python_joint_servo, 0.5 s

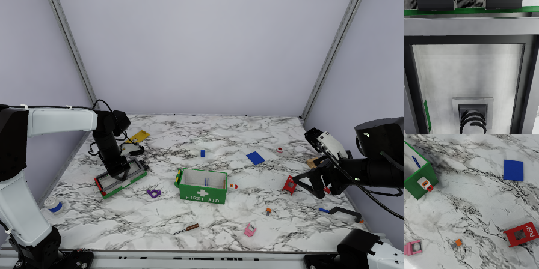R joints 34 37 53 -61 -2 -2, 162 -285 236, 58 43 -69, 60 -80 0, 95. L joints -18 101 68 -58 0 32, 292 305 60, 0 0 -100, -76 -64 -1, 77. Camera -175 -1 643, 76 0 -65, 1 -100 1
right.servo_j([0.596, 0.643, 0.923, -1.061, -0.043, -0.030])
right.gripper.move(0.095)
left.servo_j([-0.309, 1.760, 1.194, -1.010, 0.004, 0.564])
left.gripper.move(0.077)

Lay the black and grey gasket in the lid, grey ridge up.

left.servo_j([-0.314, 1.765, 1.180, -0.999, 0.004, 0.550])
left.gripper.move(0.036)
